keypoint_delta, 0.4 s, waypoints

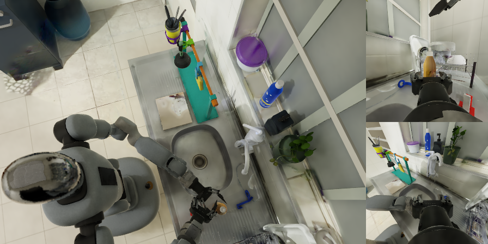R 109 1139 9, 42 64 64, 84 -1 -55, 65. L 181 1328 -48, 73 0 -68, -68 0 -73, 79. Camera 1444, 0 96 29, 100 0 0

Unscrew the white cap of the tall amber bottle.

R500500500496500502504500498 L508501494503501504496499496
